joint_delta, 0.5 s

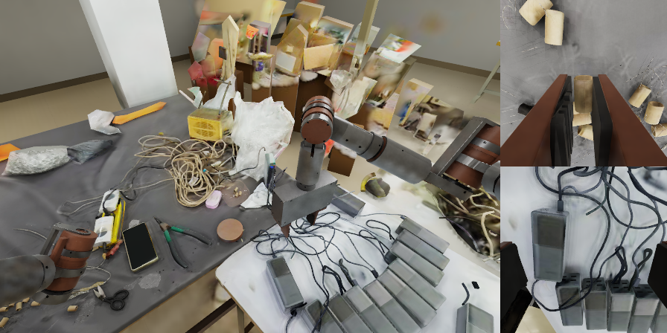R joints -19 77 32 -85 67 113 48, 520 -125 178, -1 0 -100, 44 -90 0, 72. L joints -130 -88 12 -115 45 120 -27, 338 678 46, 0 0 -100, 90 43 0, 10. Torso joints 503. Base. Camera 152 0 691, 76 -1 -65, -2 -100 -1

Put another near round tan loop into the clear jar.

L486471577513493515524490 B500500501
